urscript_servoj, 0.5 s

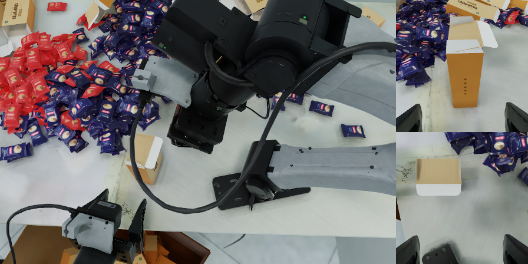R joints 57 45 57 -76 -3 -8, 83 -257 208, 19 39 -90, 91 -42 1, 69. L joints -107 137 102 -31 -71 -64, 4 -127 100, 86 -41 -30, -43 -90 -1, 70. Camera -127 -236 610, 42 -9 -90, -20 -98 0
servoj([0.9878, 0.7922, 0.9930, -1.3296, -0.0607, -0.1425]) # right
rq_move(76) # right
servoj([-1.8671, 2.3973, 1.7851, -0.5379, -1.2324, -1.1201]) # left
rq_move(74) # left

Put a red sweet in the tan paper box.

rq_move(73) # right
servoj([-1.8666, 2.3956, 1.7775, -0.5142, -1.2446, -1.1090]) # left
rq_move(73) # left
